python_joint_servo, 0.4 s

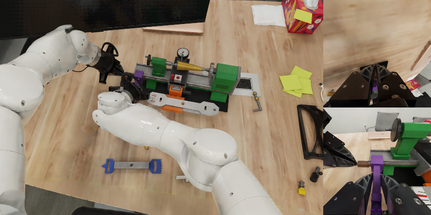R joints -33 -105 0 -49 94 0 -69, 546 147 72, 79 -7 -60, -9 -100 1, 16. L joints 5 -65 44 -32 125 23 48, 600 209 74, 26 -46 -85, 94 -7 32, 0. Camera 81 -15 802, 47 6 -88, 13 -99 0
right.servo_j([-0.576, -1.841, 0.006, -0.848, 1.633, -0.004, -1.209])
right.gripper.move(0.016)
left.servo_j([0.096, -1.129, 0.765, -0.565, 2.189, 0.396, 0.840])
left.gripper.move(0.000)

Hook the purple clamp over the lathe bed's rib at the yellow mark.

right.servo_j([-0.575, -1.835, 0.008, -0.863, 1.633, -0.001, -1.209])
right.gripper.move(0.028)
left.servo_j([0.117, -1.140, 0.754, -0.516, 2.172, 0.436, 0.869])
